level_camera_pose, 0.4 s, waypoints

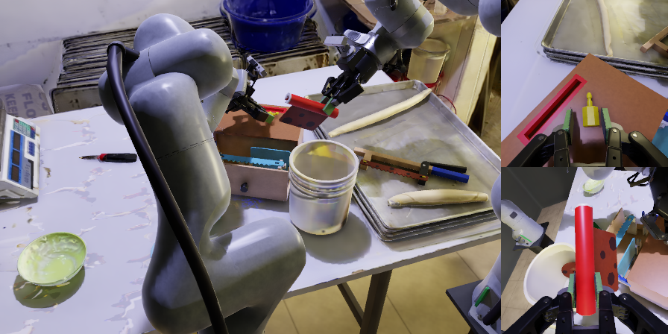R 180 722 1097, -67 50 -55, -41 37 84, 27. L 36 830 1227, 66 66 35, 48 0 -88, 42. Camera 966, -1 64 77, 100 1 0
R545681524433550445459537584027 L509707557566566535548500412042

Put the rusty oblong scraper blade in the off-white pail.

R545681524433550445459537584000 L496689547566567535546502411026
